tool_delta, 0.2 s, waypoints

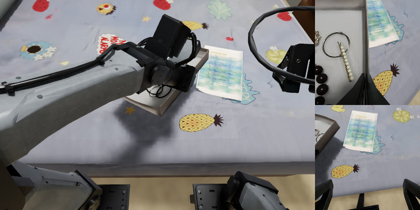R 270 220 192, 11 79 61, 99 -5 -12, 98. L 94 389 317, 55 72 43, 78 -26 -57, 3. Camera 559, 1 87 50, 100 -1 0

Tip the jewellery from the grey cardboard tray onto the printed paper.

R500500500500500500500 L542524505489502483497
